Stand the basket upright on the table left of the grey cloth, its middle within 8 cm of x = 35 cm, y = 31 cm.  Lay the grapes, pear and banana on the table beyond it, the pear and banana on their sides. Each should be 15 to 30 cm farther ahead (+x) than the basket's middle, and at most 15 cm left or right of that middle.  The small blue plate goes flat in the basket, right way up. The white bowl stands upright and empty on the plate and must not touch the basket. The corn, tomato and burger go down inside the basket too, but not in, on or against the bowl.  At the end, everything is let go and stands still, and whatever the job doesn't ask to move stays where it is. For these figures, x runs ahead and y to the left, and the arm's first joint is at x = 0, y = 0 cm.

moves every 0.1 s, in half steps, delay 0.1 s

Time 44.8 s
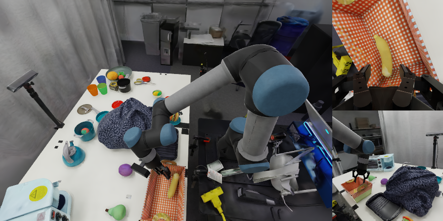C547 R494699325540590485426542553052

R550612479
R551610483
R550608486
R544594488
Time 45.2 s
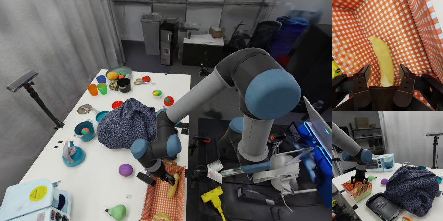C547 R499712322540591488426540553052

R538580488
R529556491
R519536494
R513522496
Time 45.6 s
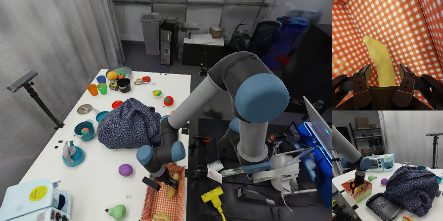C547 R503721321540591488426540553052

R508514498
R506508498499498498460
R504506499499498498460
R502502499499498498460
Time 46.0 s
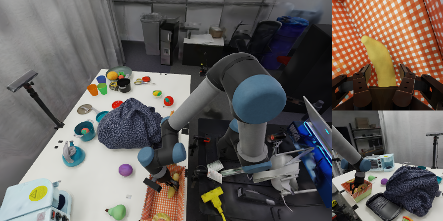C547 R504723321540591488426540553052

hold
R500498500500500500461
R498496501500500500472
R498496501500500500472
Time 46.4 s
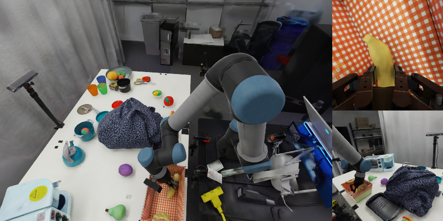C547 R505724321541590488426541553028

R496496501500500500472
R496496499
R496496499
R498498501
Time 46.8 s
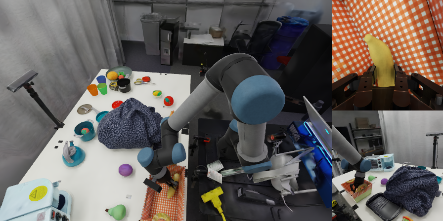C547 R505723321542590488426541553028

R498498501
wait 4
R489474504
R475448508
R449404512501506502490
R427370515501510502490
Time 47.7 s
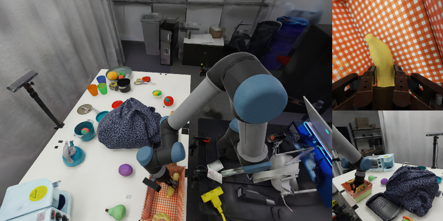C547 R503720321541590488426541553028

R399350514504526505490
R380340512506538506490
R359354506509560510490
R343372501512578511490
